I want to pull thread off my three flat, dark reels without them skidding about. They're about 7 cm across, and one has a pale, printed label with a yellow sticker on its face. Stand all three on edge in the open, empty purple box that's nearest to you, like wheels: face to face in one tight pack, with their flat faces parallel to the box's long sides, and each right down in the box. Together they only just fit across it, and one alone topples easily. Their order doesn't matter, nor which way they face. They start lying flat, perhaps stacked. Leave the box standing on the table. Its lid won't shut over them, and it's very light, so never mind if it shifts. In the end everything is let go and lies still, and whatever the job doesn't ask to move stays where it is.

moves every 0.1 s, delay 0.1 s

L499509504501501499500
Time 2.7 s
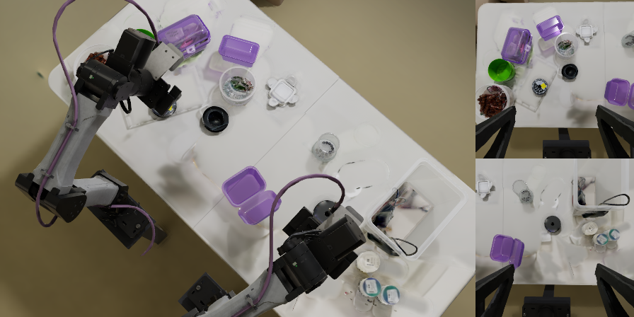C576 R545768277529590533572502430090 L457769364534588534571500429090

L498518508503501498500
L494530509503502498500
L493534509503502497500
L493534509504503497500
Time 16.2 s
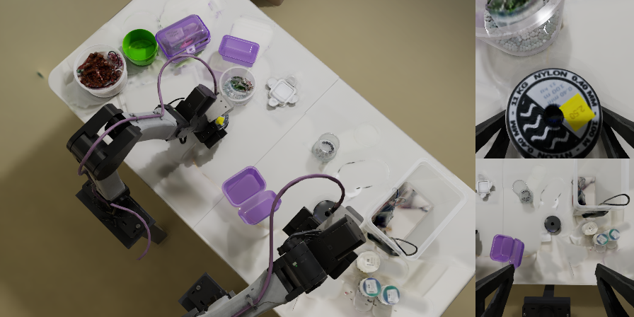C576 R545768277529590533572502430090 L482844365540588527557500418089

L503497504
L503497503
L503497503
L503497503
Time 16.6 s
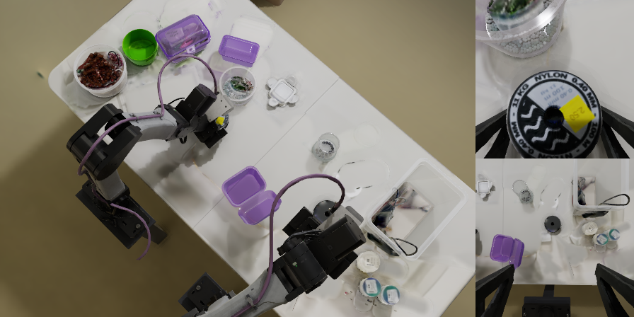C576 R545768277529590533572502430090 L482844366540587527557500418089

L502497503
L502498502
hold
hold
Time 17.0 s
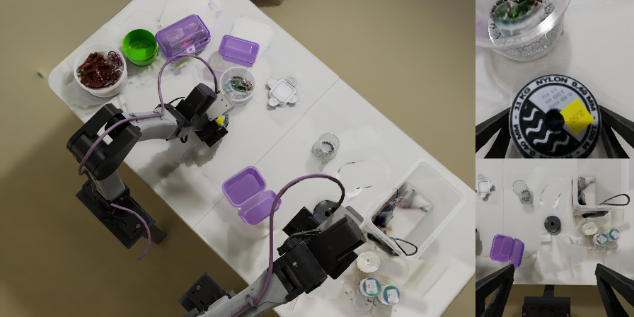C576 R545768277529590533572502430090 L483843366541587528557500418089

hold
L500500500500500500467
L500500500500500500467
L500500500500500500483
L500500500500500500485
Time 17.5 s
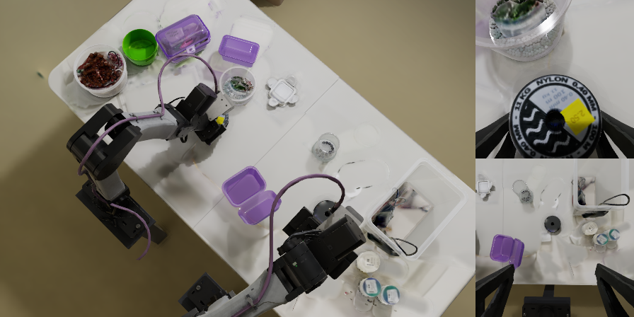C576 R545768277529590533572502430090 L483843366540587528557500418072

L500500500500500500485
L500500500500500500485
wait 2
L499492497499500501490
L497485494497499502490
R506500496500499500500 L500471493498500502490
R513500492500498500500 L503458494
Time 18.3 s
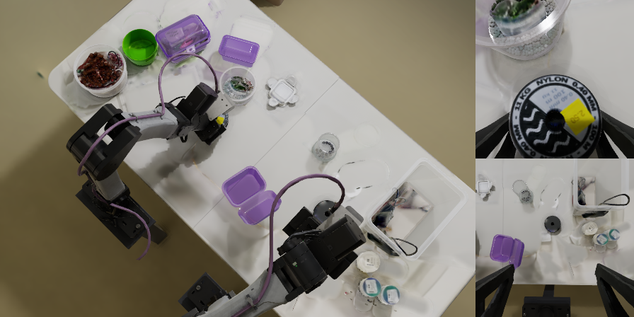C576 R545768277529590533572502430090 L482842366539588527557500418072

R513500493 L504461495501500499490
R520498490 L508464491500501499490
R524496487502497499500 L510469484499503501490
R525495486502497499500 L512471483499504501490
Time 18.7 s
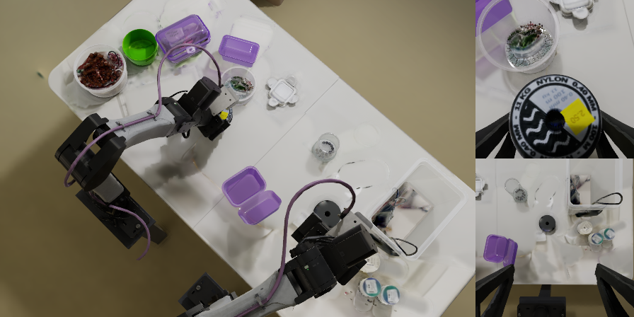C576 R551769273529590531571502429090 L486831365541587528556500417072

R525497486501497500500 L520474480500506500490
R525497488502495500500 L524480477500508500490
R525497487502495500500 L528485473500509500490
R524498486502496500500 L531489473499510501490
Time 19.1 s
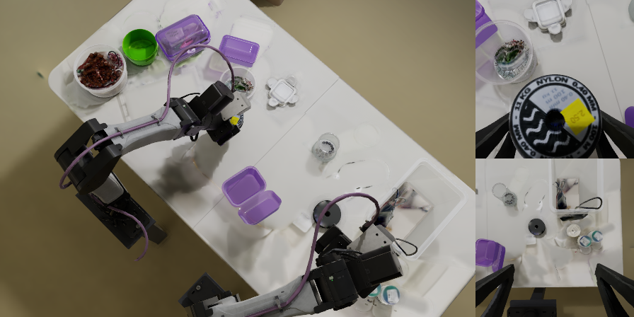C576 R561769267530590531570501428090 L495824359544587525549500413072

R521497488502496500500 L531494474499510501490
R520497489502496501500 L532497475499510502490
R512497494502496501500 L519499482499506502490
R508498496502496501500 L520497482500506501490
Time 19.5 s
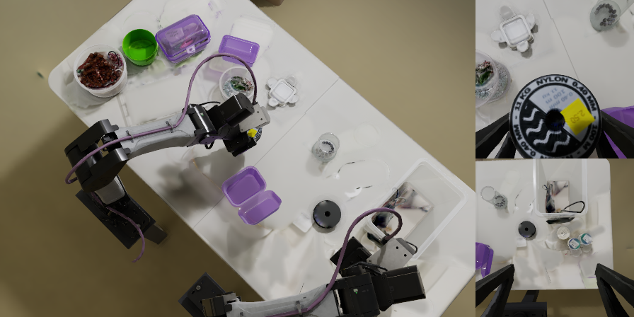C576 R570769261531590531570501428090 L507821350547586518537500407072

R505499498502497501500 L522496481500507501490
R507498497502497501500 L530495478500509501490
R505498498502498501500 L535495474500511501490
R502499500502498502500 L534495473499511501490
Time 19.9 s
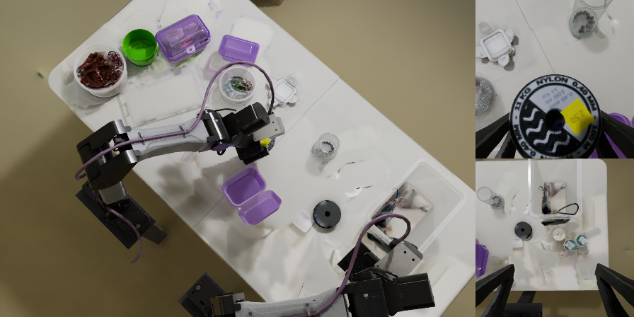C576 R573769259531590532571501429090 L516820344548587515529500404072

R498499502502498502500 L532495474499511502490
R497498503502498502500 L531497473499510502490
R497499502502499502500 L531498472500510501490
R498499503502499502500 L531500470500510501490
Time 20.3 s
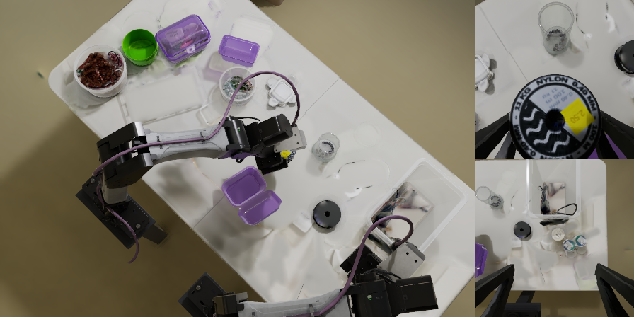C576 R573769259530590532571501430090 L529819336549586510519500402072

R498499502 L519501480500507502490
L518503479500505502490
L517506477500503502490
L521508474500503501490
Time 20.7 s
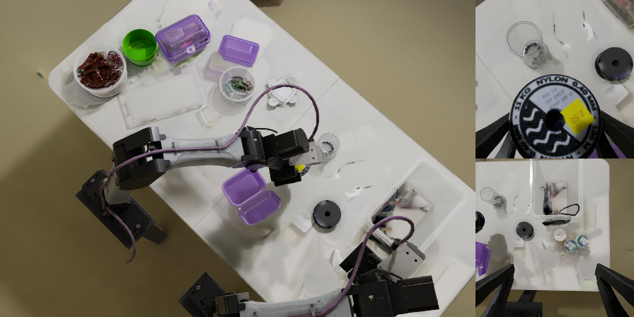C576 R573769259529590533572503430090 L537819328550586506511500401072

L517507477
L513506482
L511504487
L511504489
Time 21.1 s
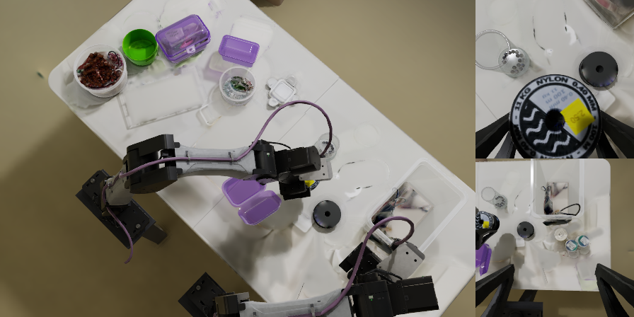C576 R573768259528590534572503430090 L543822320549587503507500400072

L509504490
L508503490
L507502493
L506500497
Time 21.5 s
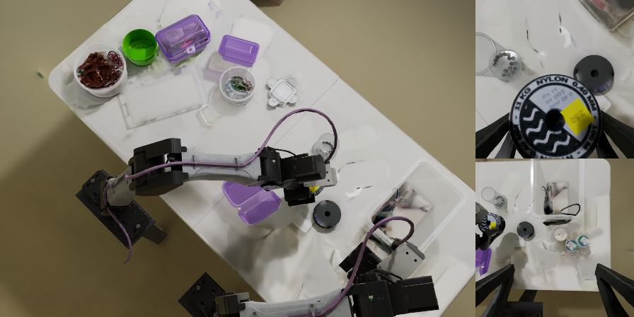C576 R573768259528590534572503430090 L545824316549587504508500400072

L506500497
L506501496
L507501494500500500490
L506502494
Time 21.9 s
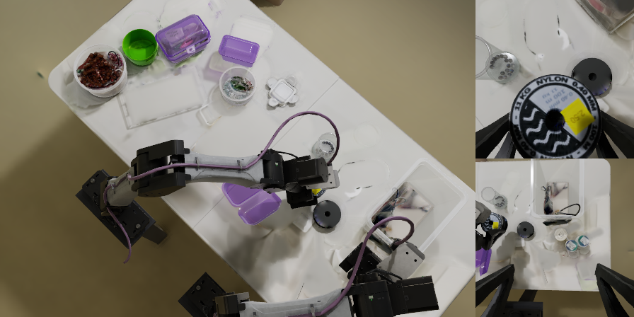C576 R573768259528590534572503430090 L547825315549587504508500400072

L504501497
hold
hold
hold
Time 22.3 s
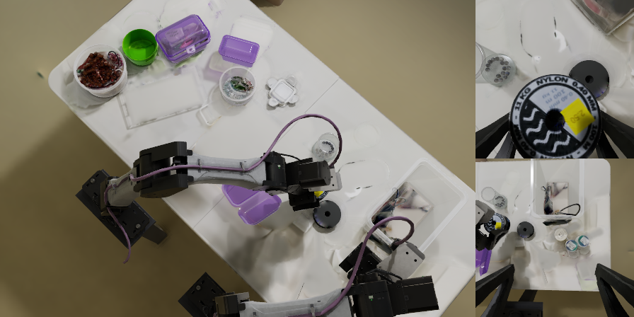C576 R573768259528590534572503430090 L548825314549587504508500400072

L505503493
L510507487
L516512476
L518515471
L518515472
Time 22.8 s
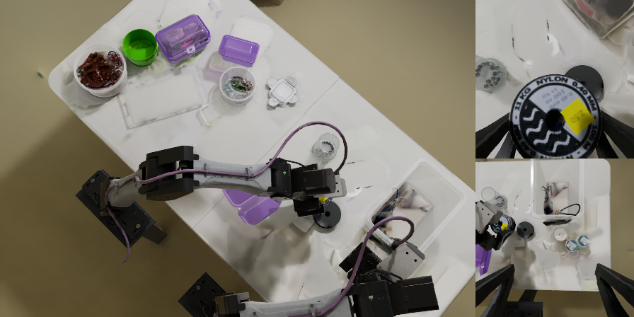C576 R573768259528590534572503430090 L552827309549587504507500400072

L513511481
L509511489
L506511493
L505512494
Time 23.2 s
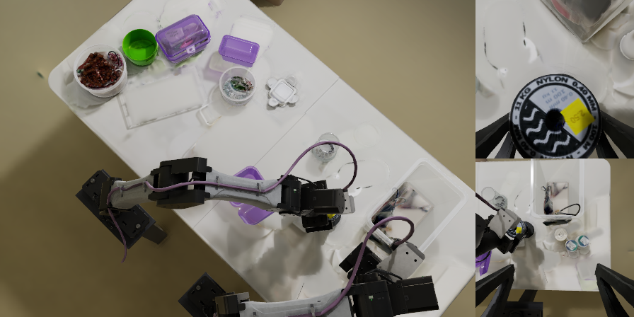C576 R573768259528590534572503430090 L557832301549587503506499400072

L505511496
L505509494
L506505495
L505505497
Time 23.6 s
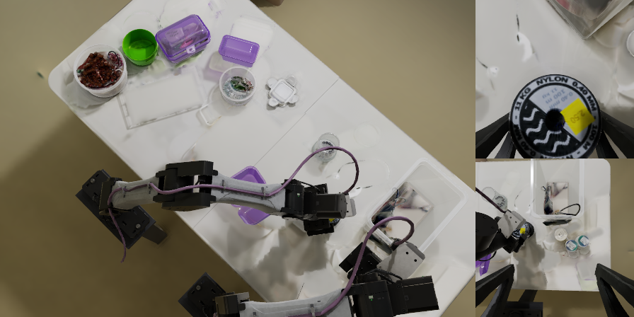C576 R573768259528590534572503430090 L558836299548588504508500400072

L504506499
L503507501
L502507501
L501507501
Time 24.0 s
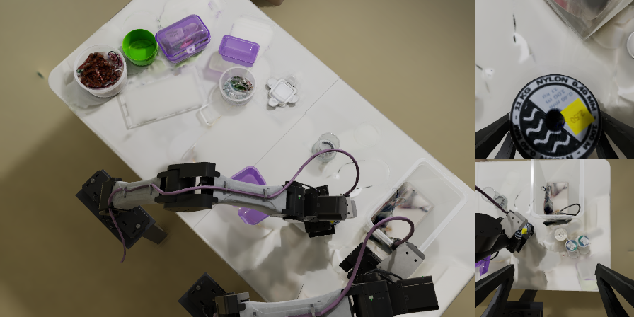C576 R573768259528590534572503430090 L559837299549587504508500400072

L499507501
L498507501
L498506501
L497506501
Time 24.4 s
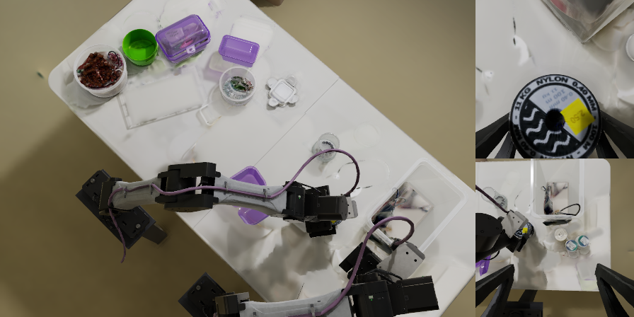C576 R573768259528590534572503430090 L559837299550587504508500400072

L497506501
L497506501
L497506500
L498504500
L499502500
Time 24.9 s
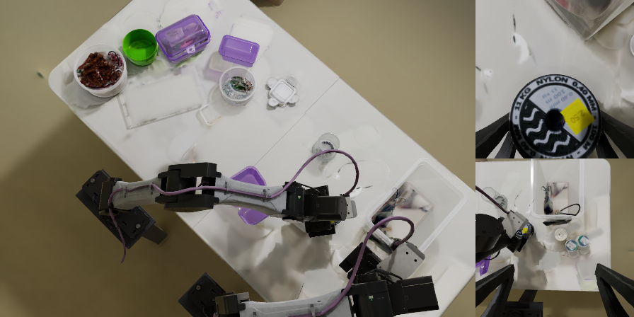C576 R573768259528590534572503430090 L559838299549587504508500400072

hold
hold
L499500500500500500519
L499500500500500500519
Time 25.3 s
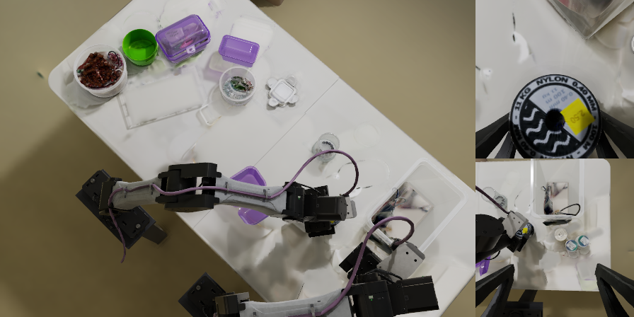C576 R573768259528590534572503430090 L559838299549587504508500400074

L499500500500500500514
hold
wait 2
L498503499
L497506499
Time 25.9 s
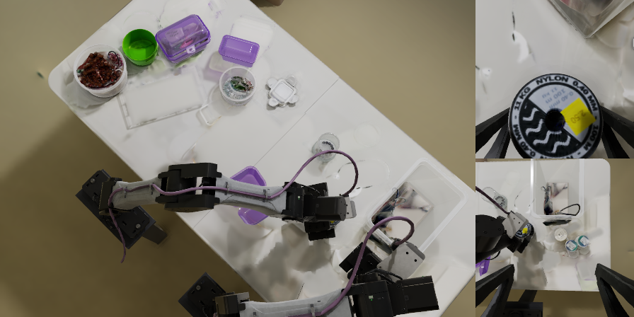C576 R573768259529590534572503430090 L559839299549587504508500400089

L496507499
L498505500
L503503500
L507502501
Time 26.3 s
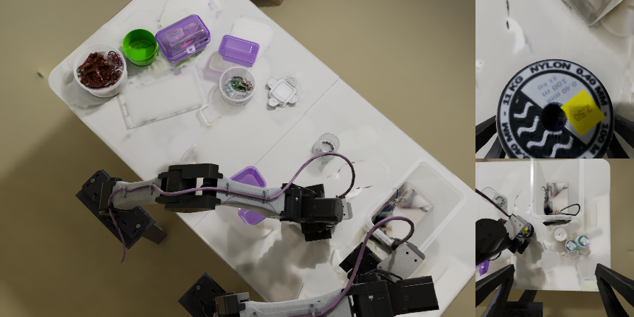C576 R573768259529590534572503430090 L557842299548588504508500400089

L508503501
L507503501
L507501501
L507497501
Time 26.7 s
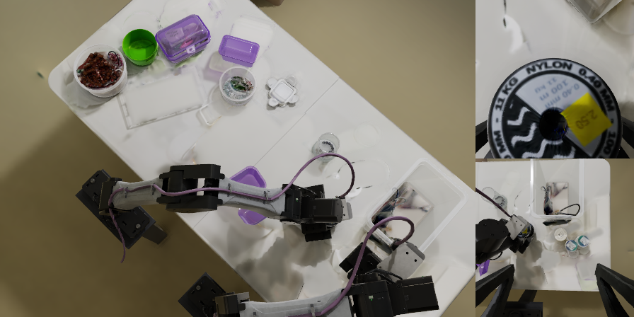C576 R573768259529590533572503430090 L557844299548588504508501400089

L508495501
L507496501
L507496501
L505496501
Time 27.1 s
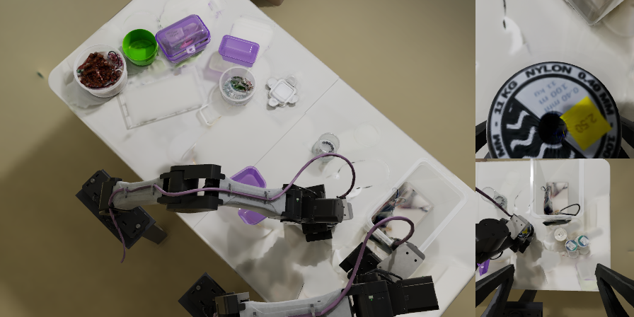C576 R573768259529590533572503430090 L558843299548587504508500400089

L503498501
hold
hold
hold
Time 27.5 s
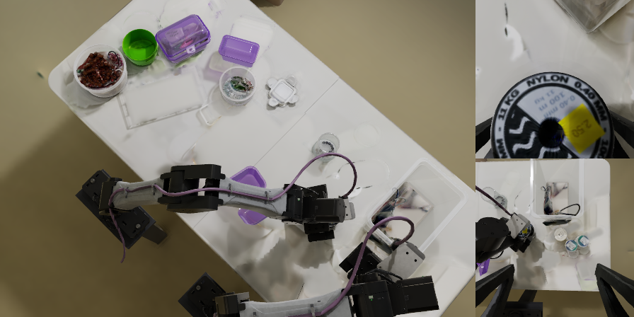C576 R573768259529590533572503430090 L559843298549587504508500400089

hold
hold
hold
L500500500500501500467
L500500501500501500467
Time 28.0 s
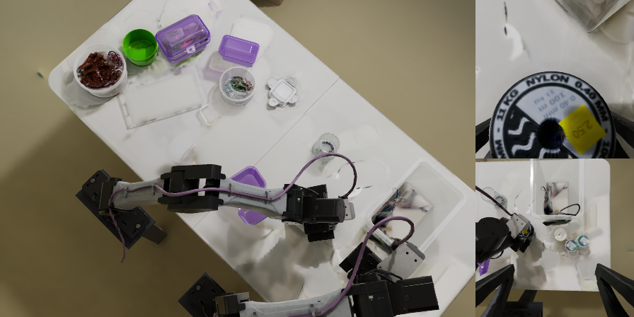C576 R573768259529590533572503430090 L559843298549587504508500400081

L500500500500501500483
L500500499500501500485
L500500499500501500485
L500500499500501500485
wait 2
R496503504504500503500
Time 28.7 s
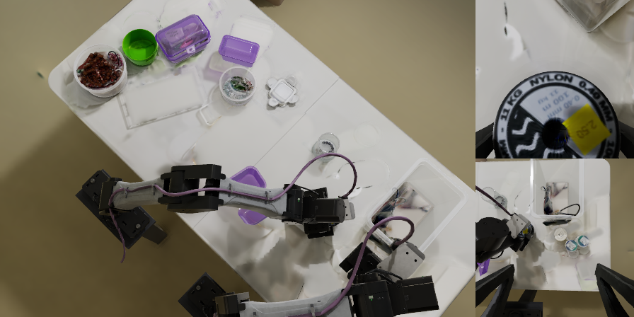C576 R573768259529590533572503430090 L559843298549587504508501400072

R492505509508500506500
R488507513511500508500 L497491500500500502490
R485510516513500511500 L495482501
R482511518515501513500 L495468500
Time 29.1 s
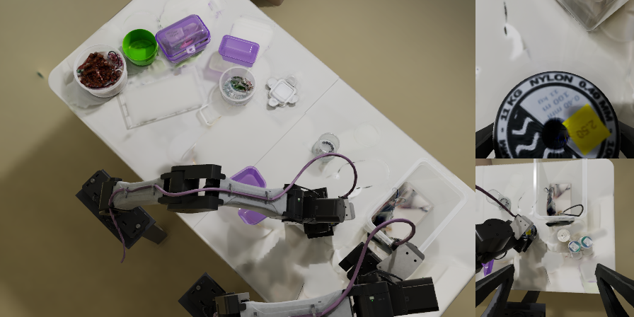C576 R572769260526589537571508431090 L559843299548587504508501400072

R480510520517501514500 L497454500
R482508517515501512500 L500451500
R480508518516501513500 L502440500500502497490
R478507520517501514500 L501433500499504496490
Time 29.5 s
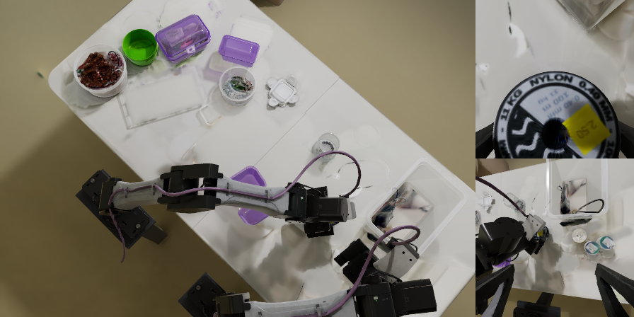C576 R568773264517587547569524432090 L558838299544589505507502400072

R479506519516501513500 L500437500499504495490
R478504520517501513500 L492438507499507495490
R478503520518502513500 L484442515499511496490
R478503519517502513500 L481446519499512497490
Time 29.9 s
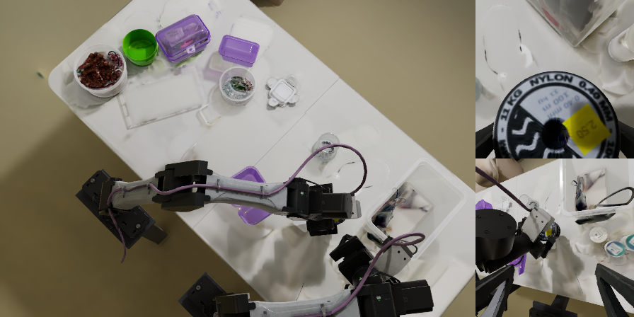C576 R564778268507582557564541434090 L558825299547588502502501400072

R477501519518502513500 L474455525499515497490
R477500520518502512500 L467466525499518498490
R477499519518502512500 L465475522499519500490
R477499520518502512495 L466475522499521499490
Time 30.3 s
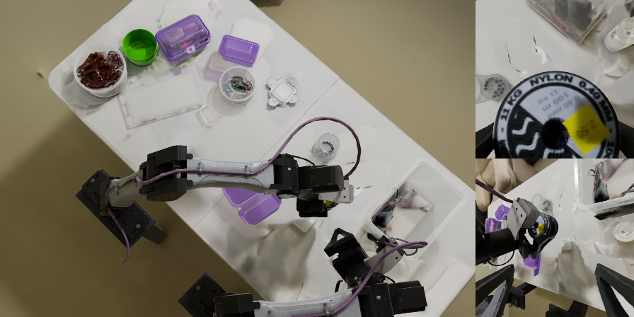C576 R560782273498574567556557439090 L552815308547588496490501401072

R477499521519501513495 L467473521499522498490
R477499520519501512500 L466474519499522497490
R478499520519502513500 L466472520498522497490
R478498520520502513500 L465473519498523497490
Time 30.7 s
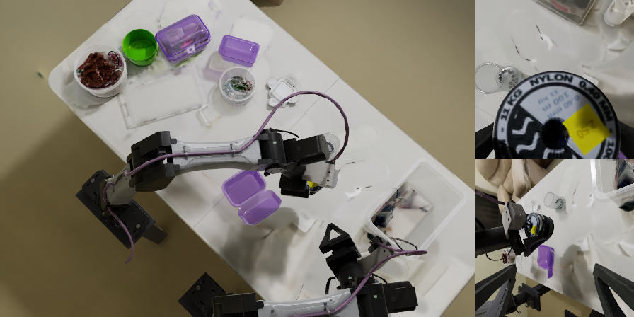C576 R555786277491564576546571446085 L543812318544589487473500404072

R479496520519502512500 L467475516498522497490
R476497522521501514500 L466476515498522497490
R474499525522501516500 L465476514497522498490
R476499527525502517500 L469477510497519498490
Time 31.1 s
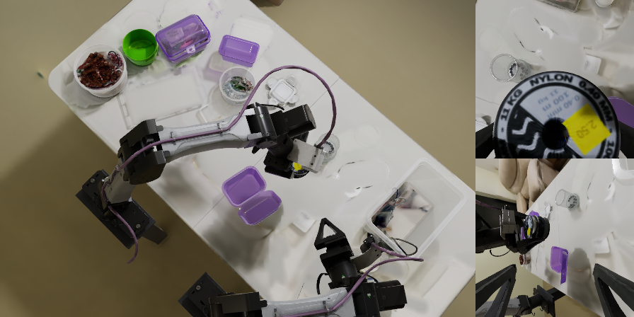C576 R550789281486551585535583456085 L535808327542589480456500410072

R480497529527503517500 L474476507497516497490
R486492529528504514500 L485476498498512495490
R489489529528503512500 L491477492497509495490
R482490527526502512495 L495478490497506495490
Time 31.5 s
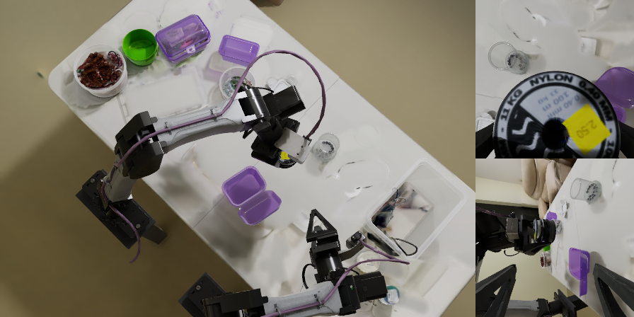C576 R544795289483530594516595472085 L529808332537589474445498416072

R476492525523500513495 L496478491497503495490
R472493523520498513500 L497478493498502495490
R472491526517497511500 L497478493498501496490
R470489528515496509500 L497481494498501496490
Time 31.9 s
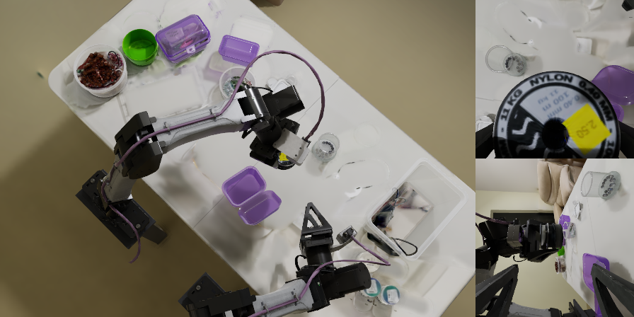C576 R541798295485515598504599486081 L529806331537588472443498418072

R471487529513496507500 L498487496498501497490
R473486527511497505500 L499495498
R479485523510499503500
R488483517509501500500 L500503501
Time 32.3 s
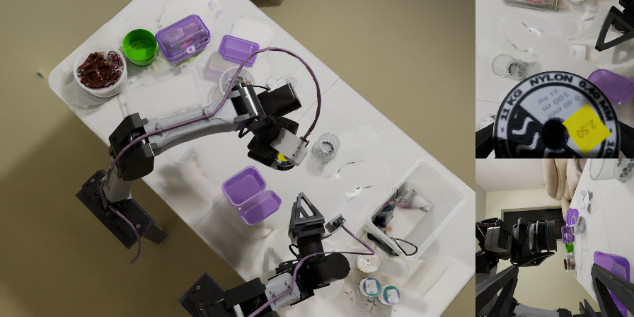C576 R534800302479507598495600492081 L528801329540586470441499419072

R498483509507502497500 L501503502
R499486506505502496500 L501503502
R497491507503501497500 L501503501
R495495509 L501503501
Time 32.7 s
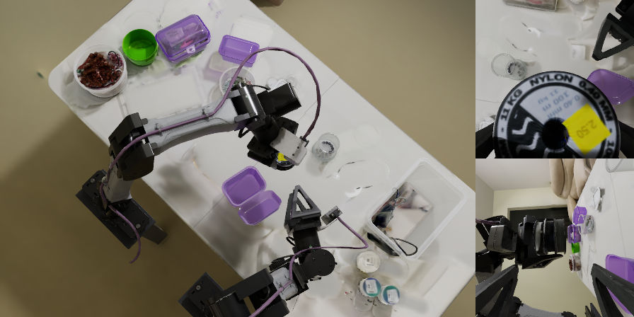C576 R533797306479501598495600497081 L528801330540586470442499419072

R496496509 L501503501
R498497506 L501503501
R500497504 L501503501
R501497502 L501503501
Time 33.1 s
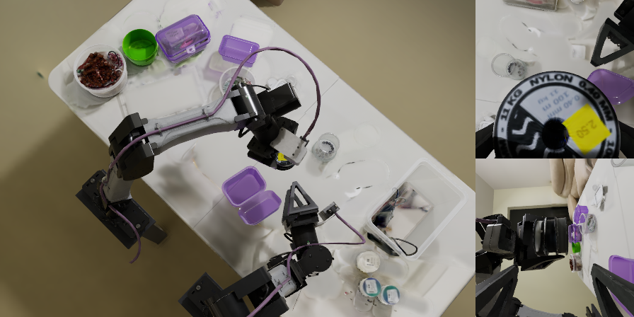C576 R531797308479501598495600497081 L528801330540586470442499419072

R500497502 L501502501
R500497502 L501503501
R500497502 L501502501
R500497502 L500503501
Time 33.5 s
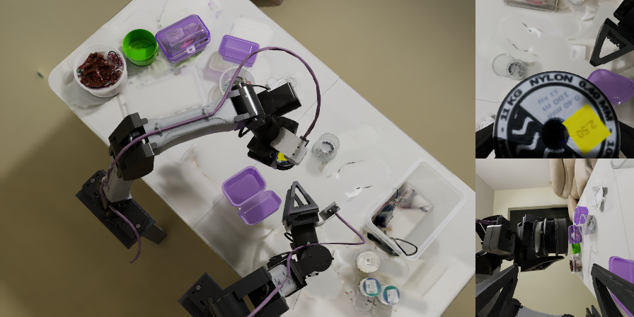C576 R532797308480501598495600498081 L528801330540586470442499419072

R500498501 L500503500
hold
hold
hold
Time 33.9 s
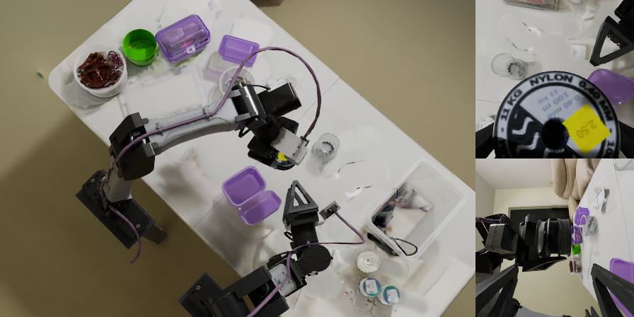C576 R532796308480501598497600499081 L528802330540586470442499419072

hold
hold
R498500510
R496499520500501500500
R495499526
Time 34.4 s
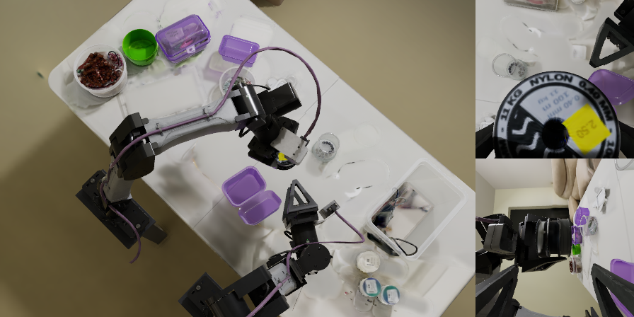C576 R531796310479500598497600499081 L528801330540586470442499419072

R498500524
R501501520499503501500
R502501516499503501500
R502501513
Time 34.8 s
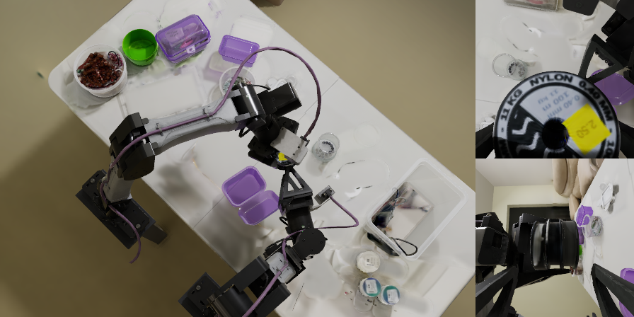C576 R528795318478500598498600499081 L528801330540586470442499419072

R502503510
R502504508
R501504508
R500503509
